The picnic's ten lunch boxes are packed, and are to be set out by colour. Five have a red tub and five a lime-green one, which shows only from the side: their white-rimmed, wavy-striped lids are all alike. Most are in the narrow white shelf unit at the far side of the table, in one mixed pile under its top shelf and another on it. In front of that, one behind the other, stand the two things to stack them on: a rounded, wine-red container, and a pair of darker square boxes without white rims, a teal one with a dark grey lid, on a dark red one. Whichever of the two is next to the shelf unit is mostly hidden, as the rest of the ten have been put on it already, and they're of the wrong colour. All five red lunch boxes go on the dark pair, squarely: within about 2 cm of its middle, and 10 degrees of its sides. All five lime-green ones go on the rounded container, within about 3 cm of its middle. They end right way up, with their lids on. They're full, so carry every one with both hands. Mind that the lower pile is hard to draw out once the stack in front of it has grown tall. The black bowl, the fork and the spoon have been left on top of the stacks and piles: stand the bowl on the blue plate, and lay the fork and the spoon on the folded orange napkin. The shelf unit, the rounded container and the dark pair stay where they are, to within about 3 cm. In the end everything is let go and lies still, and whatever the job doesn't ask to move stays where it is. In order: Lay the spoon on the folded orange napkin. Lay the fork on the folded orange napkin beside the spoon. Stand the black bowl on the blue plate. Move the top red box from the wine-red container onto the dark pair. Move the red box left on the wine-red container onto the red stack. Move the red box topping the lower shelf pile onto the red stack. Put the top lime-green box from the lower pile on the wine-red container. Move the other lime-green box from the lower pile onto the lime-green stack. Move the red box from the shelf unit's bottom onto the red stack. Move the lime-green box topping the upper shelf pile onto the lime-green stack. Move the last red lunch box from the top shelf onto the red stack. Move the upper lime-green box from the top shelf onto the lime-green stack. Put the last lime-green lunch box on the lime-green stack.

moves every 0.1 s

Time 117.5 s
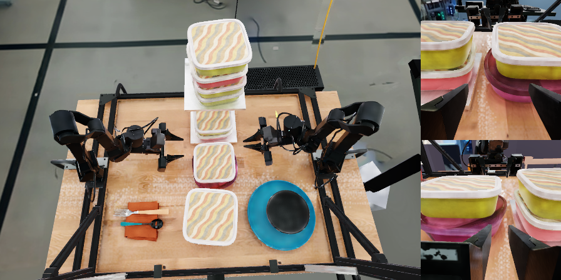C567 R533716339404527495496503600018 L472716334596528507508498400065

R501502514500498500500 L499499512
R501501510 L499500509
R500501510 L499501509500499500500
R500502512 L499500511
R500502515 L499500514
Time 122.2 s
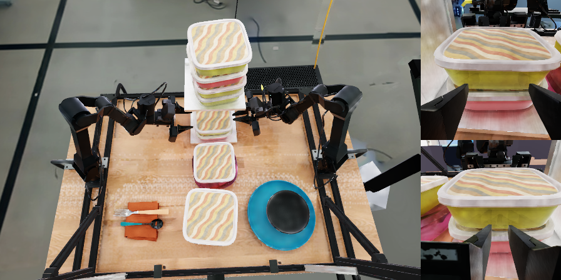C567 R522719369404526491492503600018 L481715364596527509510498401065

R491499499 L510501501
R495498499 L506499500
R496497499 L505496499
R497488498 L503488498500501500500
R499479497 L502480497
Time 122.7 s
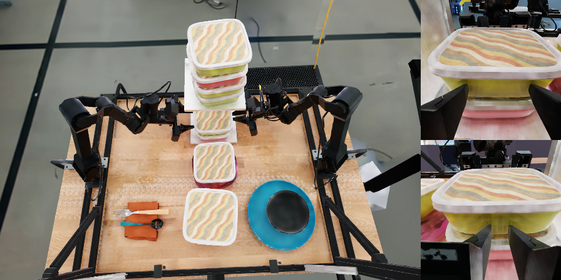C567 R521716369404527493494504600018 L483713364595528509510497401065

R499472490 L501472491
R499468484 L501469485
R499470483500501500500 L501471484
R499474484 L501475486
R498484490 L501486492
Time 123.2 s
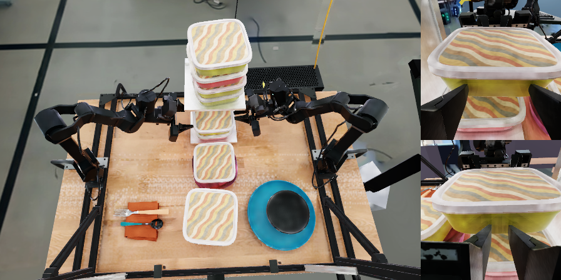C567 R521705363404528494495504600018 L483702359595529508509498400065

R499493497 L501493496
R498496499 L501498499
R498497499 L501498499
R498497499 L501498499
R499498499 L502498499
R499497499 L502498500
R499497499 L501497500
R498497493 L502498494
R498497487 L501498488500501499500
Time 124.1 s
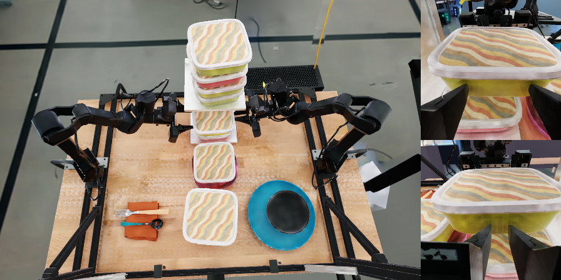C567 R521704361404528494495504600018 L483701356595529508509498400065

R499496484 L501499485
R499495485 L502498485
R499497488 L501498488
R498497488 L501498488
R498497486501501501500 L501498487
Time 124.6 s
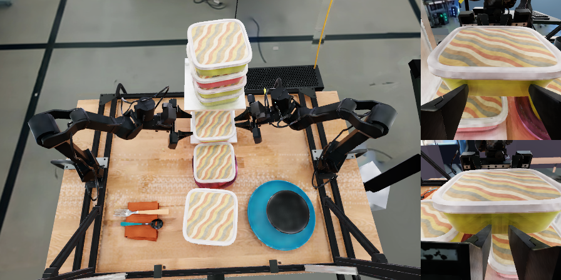C567 R521703354404528494495504600018 L484701350596529508509498400065

R499496485 L501498485500501499500
R499496484 L502498485
R499496485 L501498485
R499496485 L501498486501501500500
R498496486 L501498487
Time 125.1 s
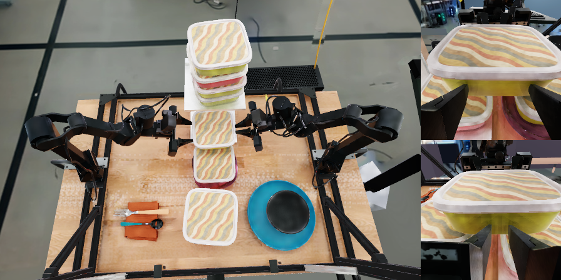C567 R521703347404528495496503600018 L484701343595529507507498400065

R499497487 L501498486
R499497485 L501498485
R499496485500501501500 L502497485
R499496485 L501498485
R499496485 L501498486500501499500
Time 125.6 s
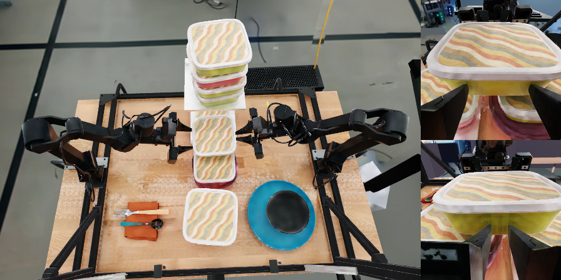C567 R522702339404529496496502600018 L484702336595529506507499400065

R499496485 L502497486
R499497486 L501498486
R499496486 L501498486
R498496486 L501498486
R499496485 L501498486500501499500
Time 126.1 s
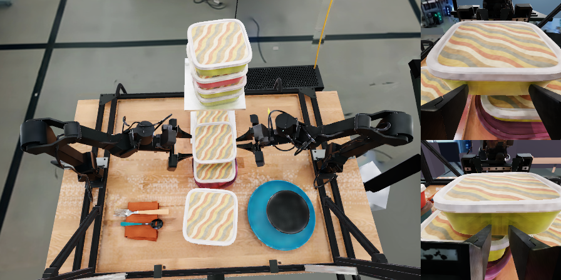C567 R522702332404529496497502600018 L484702329595530506506500400065

R499496486500501501500 L501497486
R499496486 L502497486
R499496487 L501498487
R499496488 L502496488
R499497491 L501497491
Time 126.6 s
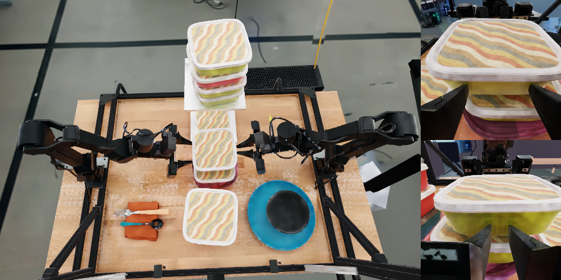C567 R522702326404529497497501600018 L485702323595530505505500400065

R499498493 L501498492500501499500
R498498492 L502498492
R499499492 L501499492
R499500493500501501500 L501499493
R499499494 L501499494
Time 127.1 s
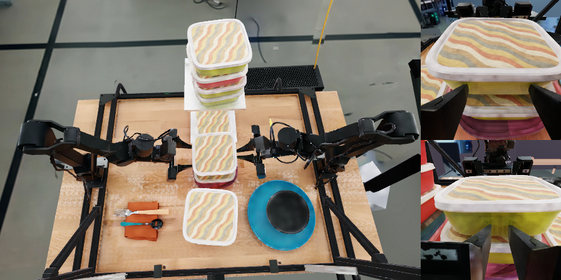C567 R522702322404528497497501600018 L485703319595530504505500400065

R499499494 L502498494
R499500495 L502498495
R499499495 L502499495
R499498496 L501499496
R499500498 L501499498
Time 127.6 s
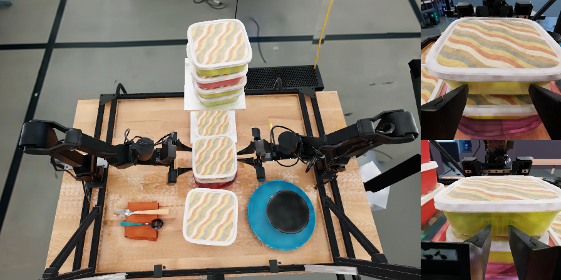C567 R522703320404528498498500600018 L485704317595530505505501400065

R499501500 L501501499
R499502500 L501501500
R499502500 L501502499
R500502499 L501502499
R500503499 L501502499
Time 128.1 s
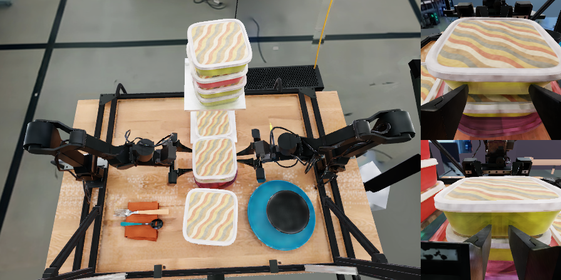C567 R522704319404528498498500600018 L485706317595529504504501400065

R499503500 L501502499
R499504500 L501502500
R500502500 L501502499
hold
hold
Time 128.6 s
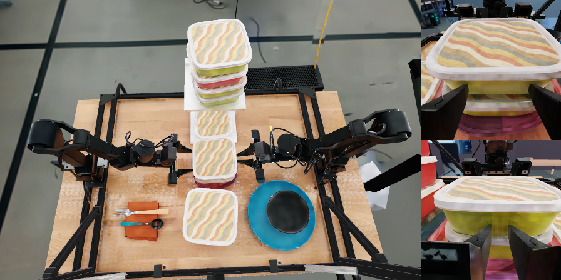C567 R522706319404528498498500600018 L485707317596529505505501400065

hold
L501498500
hold
R502500500 L498500500
R504501500 L496501500
R509501500 L491501499
R513501500 L487500500
R515501500 L485500501
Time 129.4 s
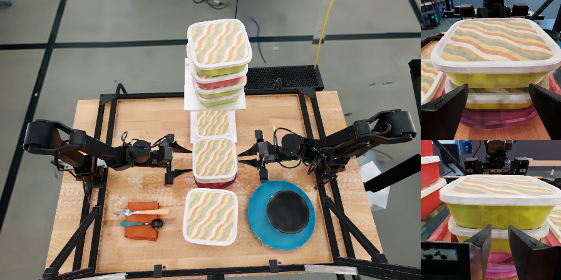C567 R526706319404527498498500600018 L481707316596528504504500400065

R516501500 L484501501
R512501500 L488501501
R509502504 L491502504
R509504508 L491503508
R510505510 L490504509
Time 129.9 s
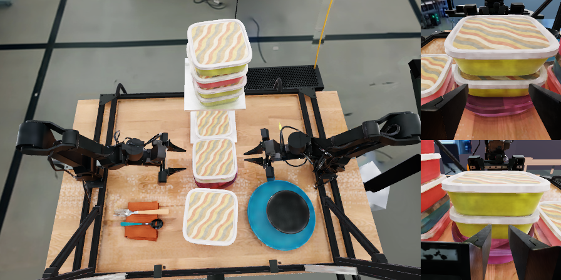C567 R531707322404527498498501600018 L476708318596528504505500400065

R508504509 L491503508
R505505510 L495504509
R502506513 L497506511
R501507514500499500500 L499505512500499499500
R501507513 L498506511
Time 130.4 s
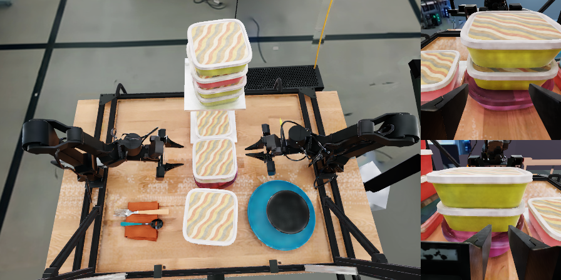C567 R533709328404527497497502600018 L473710323596527505505500400065

R501507512 L499505512
R501507512500499499500 L499506512500499501500
R501507514 L499506512
R501504508 L500503507
R500504508 L500503507
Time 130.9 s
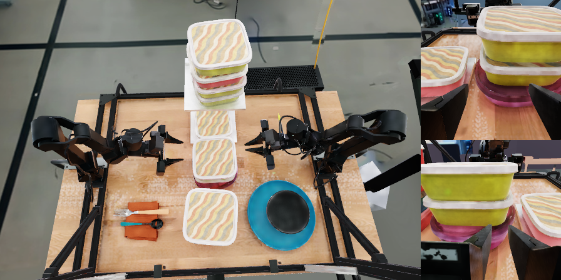C567 R533712333404527496496502600018 L473712328596528506507499400065

R500506510500499500500 L499505509
R500506514 L499505512
R500506513 L500505512500499500500
R500506514500499500500 L500505512
R500506514 L499505512
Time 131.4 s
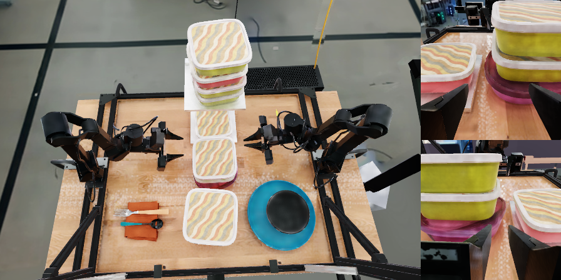C567 R533715339404527495495503600018 L472714334596528507508499400065

R500506514 L499505512500499499500
R500506512500499500500 L500505511
R500505512 L500505510
R500507513 L500505512
R500506514 L500505512500499500500
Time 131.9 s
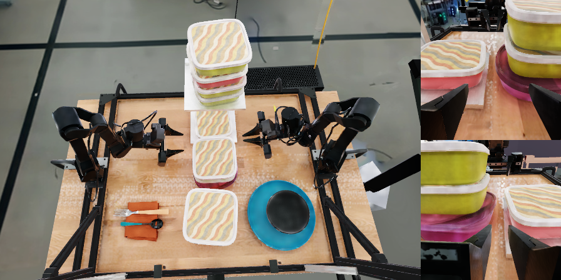C567 R533718345404527493494503600018 L472717339596527508508499400065

R500506514500499501500 L500505512
R500506513 L499505512
R500506513 L499505512
R500507513 L500506512500499500500
R500506513500499500500 L500505511
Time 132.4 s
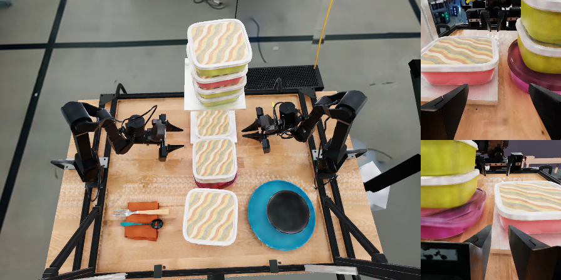C567 R532721352404526492493503600018 L471720346596527509510498401065

R500505513 L500505511
R500506513 L500505512500499500500
R500507513 L500505512
R500506513500499500500 L499505512
R500506512 L499505511
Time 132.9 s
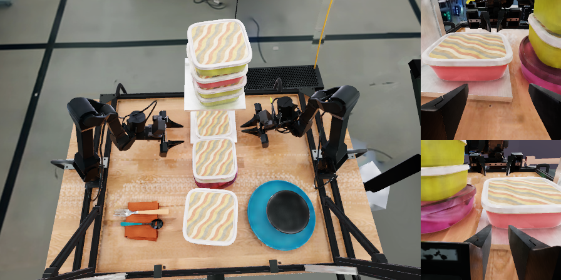C567 R532724359404525491492503600018 L471722351596527510511498401065

R500506512 L500505511500499500500
R500505511500499500500 L500504510
R500505511 L500503509
R500505509 L500503508
R500503505 L500502504
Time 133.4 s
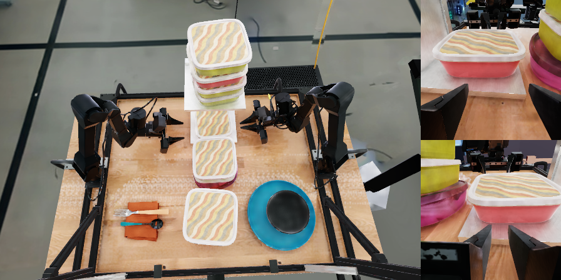C567 R532727364404525490491504600018 L471724356596527511512498401065

R500502505 L500502504
R500503506 L500503505
R500503507 L500502506
R500503506 L500502505500499500500
R500503505500499500500 L499502505
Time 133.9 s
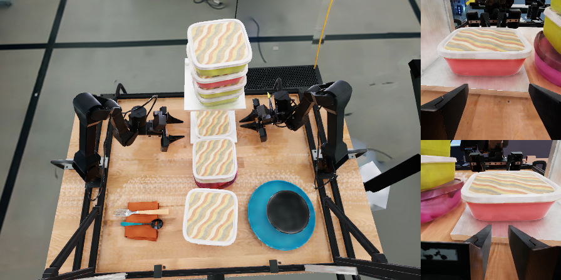C567 R532728366404525490490504599018 L470725358596527511512498401065

R500502504 L499502504
R501502505 L500502504
R501502505 L500502503
R500502504 L500502503
R500502503 L500501504
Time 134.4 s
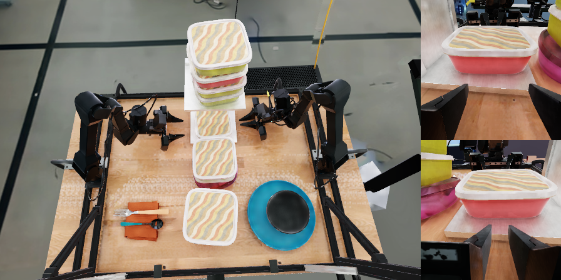C567 R532729368404525489490504599018 L470726360596527512513498401065

R500502504 L500501504
R500502505 L500502504
R500502505 L499502504
R500502504 L500502504
R500502504 L500502504
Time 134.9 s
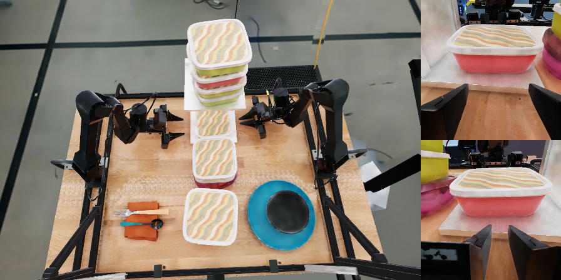C567 R532730370404525489490504599018 L470727362596527512513498401065

R500502503 L500501503
hold
hold
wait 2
R495500500 L506500500
R490500499 L512500501
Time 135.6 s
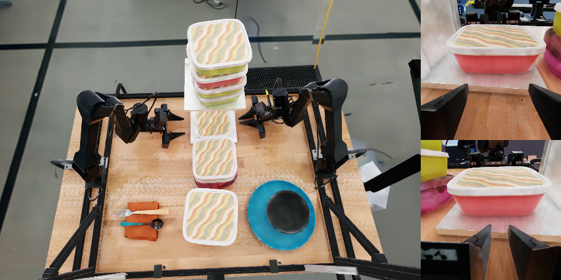C567 R530731371404525489489504599018 L472727362596527511512498401065

R487500499 L515500501
R487500498 L515500500
R491500499 L511500500
R492500500 L510500500
R490500500 L512500501
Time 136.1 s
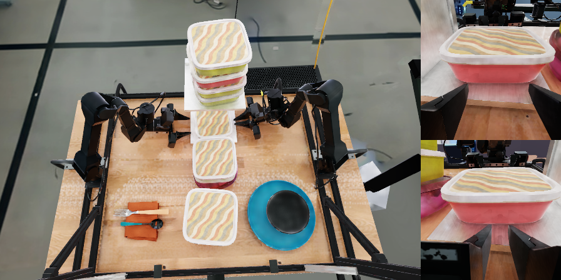C567 R525731370404525489489504599018 L478728363596527511512498401065

R487500498 L515500500
R487500498 L515501501
R491499500 L511501501
R494498500 L507498500
R496497499 L505497499
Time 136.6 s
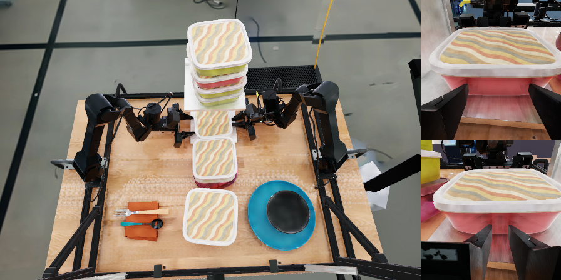C567 R521731369404526489490504599018 L483728363595528512513498401065

R497486498500501500500 L503484499
R499474499 L501474499
R499461495 L501461495
R499454492 L500454492500501500500
R499451490 L500451490
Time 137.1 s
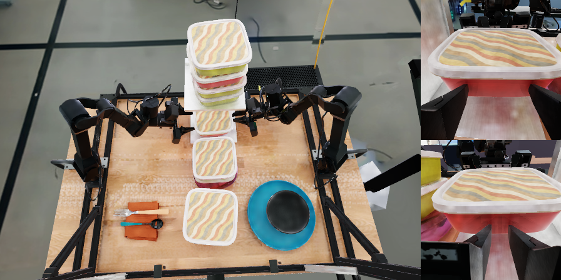C567 R521716367404527490491504600018 L483712362595529512513498401065

R499451490 L500451491
R499450491500500500500 L500451491
R499451491 L500451491500501499500
R499457492 L500458492
R499464493 L500465493
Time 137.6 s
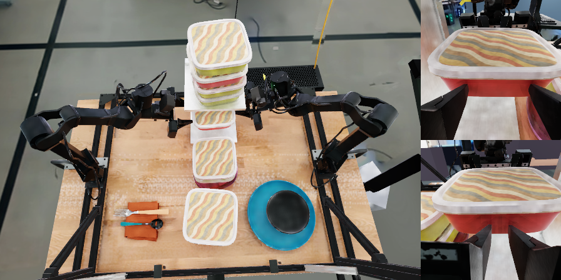C567 R520694364404527491492505600018 L483691359595529511512498401065

R499480496 L501481495
R499492498 L501492497
R499497498 L501499498
R498498499 L501499499
R498498499
R499497499 L502498498
R499498499 L501498498
R499498499 L501498498
R499496493501501501500 L501497493
R498494488 L501495488501502499500
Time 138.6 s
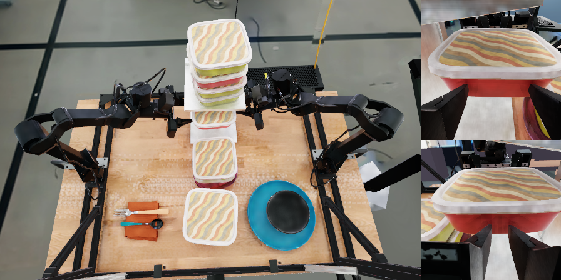C567 R520691363404527491492504600018 L483687358595528511512498401065

R498493484 L500496485
R498493485 L500495485
R498494485 L501495484
R498494488 L501496487
R499494487500501501500 L500495487500502500500
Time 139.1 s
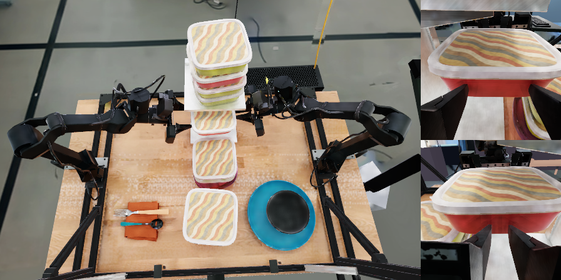C567 R520689356404528492493504600018 L483686351595528510511499401065

R498493486 L500495486
R498494485 L500494485
R498493486 L500495485
R498493484 L500495485500502499500
R498493484501501500500 L500496485
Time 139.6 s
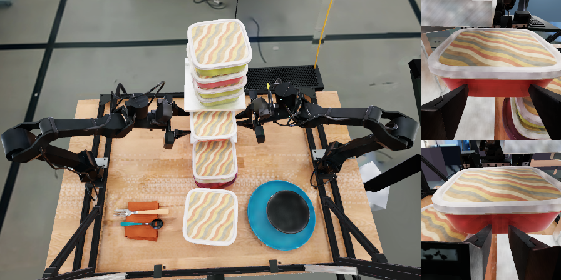C567 R520687348404528493494504600018 L483684344595529509509499400065

R498493485 L500495485
R498493486 L500495485
R498493486 L500495486
R498493485 L500495485500502499500
R499493485500501501500 L500494485
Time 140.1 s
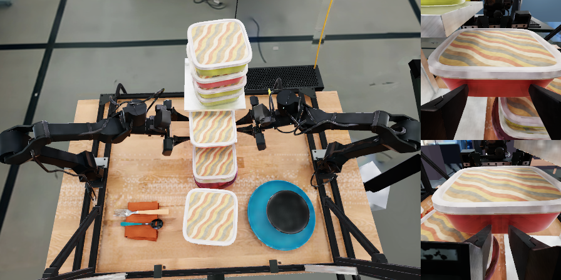C567 R520686342404529494495503600018 L483682338596528508508499400065

R499493485 L500495485
R498493485 L500495486
R498493486 L500495485
R499493486501501502500 L500494485500502500500
R499493486 L500495486
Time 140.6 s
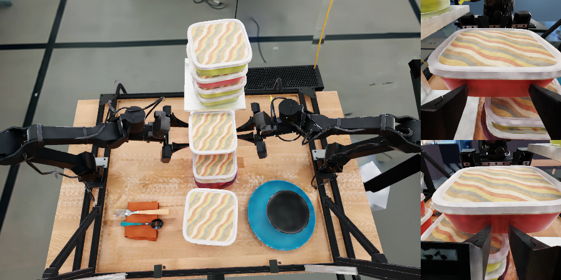C567 R520684334404529496496502600018 L483680331596529506507499400065

R498491486 L500494486
R498490487 L500493486
R498489487500501501500 L500492487
R498489487 L500491487
R498490486 L500491486500502499500
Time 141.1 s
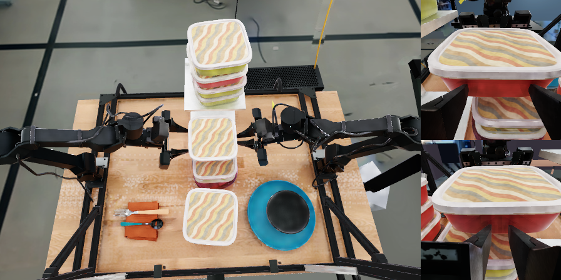C567 R520681327404529497498502600018 L482678324596529505506500400065

R498490487 L500492487
R498489486 L500492486
R499489488500501501500 L500491486
R498480474500502501500 L499483474500502499500
R497470460500503502500 L498473461
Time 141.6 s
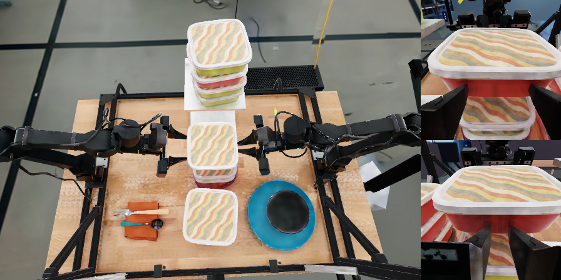C567 R520678319405530498498501600018 L482674317596529504504500400065

R497475466501502502500 L499479466500502499500
R498487480 L500491480
R498495487 L500498487
R498495485500501501500 L500497485499501500500
R498495486 L500498486
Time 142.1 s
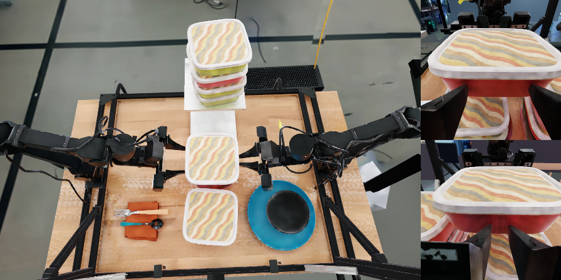C567 R519672306404529500500499600018 L482668304596528502502501400065

R497494486 L500497486500501500500
R498495486499501501500 L500498486
R498495489 L501498489
R498497490 L501499489499501500500
R498496488500502501500 L500500487
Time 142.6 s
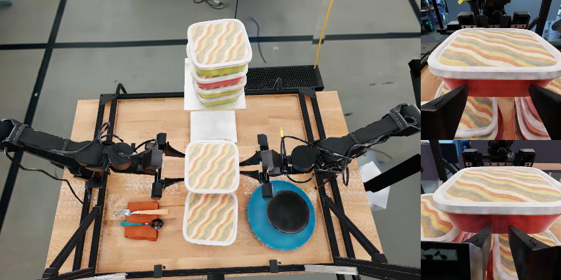C567 R519671300404529501500499600018 L482667299596528501500501400065

R498497486 L500500486
R497496486 L501499486500501499500
R497497487 L500499486
R498497487 L500500485
R498497486499502501500 L501499486
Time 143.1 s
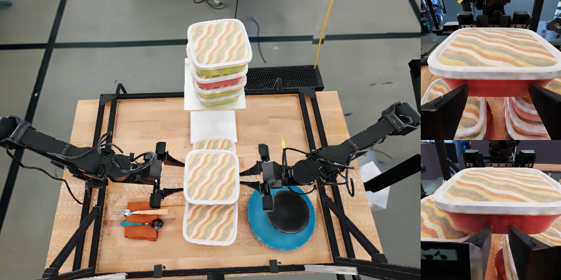C567 R519671291404529502501498600018 L482668291596528499499502400065

R497497487 L501500487500501500500
R497497488 L501499487
R497497488 L500500486
R497497487 L500499486
R497497487500502501500 L501500487500501500500
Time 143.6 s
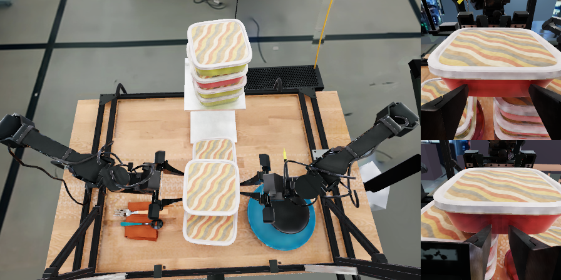C567 R519671284404528503502497600018 L481668284596528498497502400065

R498497487 L501500487
R497496487 L501498486
R497497488 L501500486
R497497488 L501499487500501500500
R497497489499502501500 L501500488
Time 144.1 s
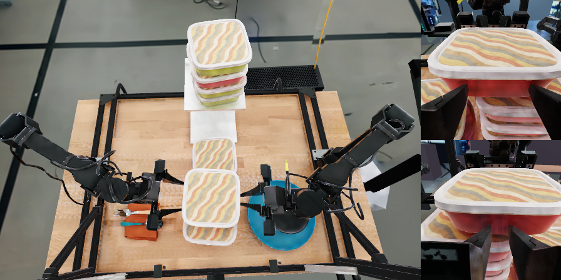C567 R519671276404528504503497600018 L481668277596528496495503400065

R497497490 L501500488
R497498492 L500500489
R497498493 L500501491
R497498494500502501500 L501500492
R497497494 L501500492499501499500
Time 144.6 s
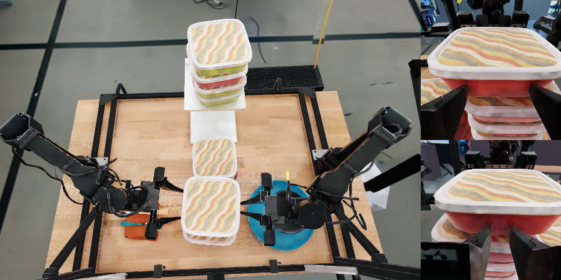C567 R519671271404527505504496600018 L481668272596528496495503400065

R497498495 L501499493
R497497497 L501500494
R497499497 L502500495
R497498497499502501500 L502500496
R497498499 L501500496
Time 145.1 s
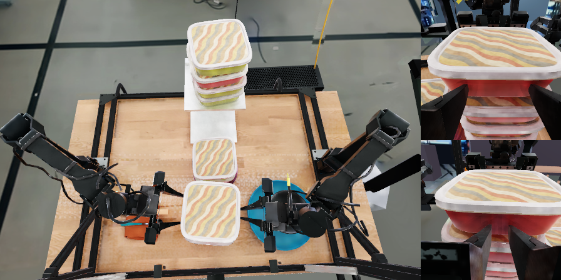C567 R519671267404527505504496600018 L481669269596527495494503400065

R497498498 L501500496
R497498500 L502499498
R498500501 L502500498
R498501502 L501502499
R497502502 L501503499
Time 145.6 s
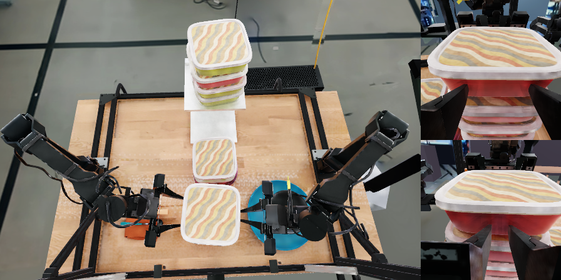C567 R519672266404527505505496600018 L481669267596527495494503400065

R498502501 L501504499
R498503501 L501504499
R498503501 L501504499
R498503501 L501504499
R498502501 L501504499
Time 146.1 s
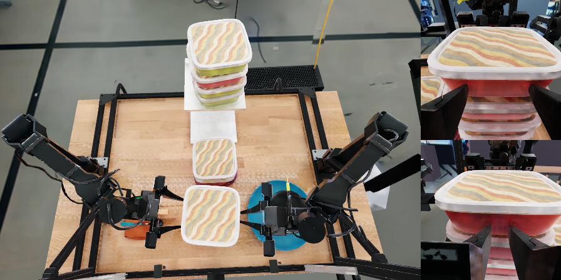C567 R519674265404527506505496600018 L481671266596527495494503400065

R498501502 L501502500
R498500503
R498499502
R498499503
R498499503
R498499502
R498499503
R498499503
R498499503
R500499502 L500500501
R502498501 L497499501
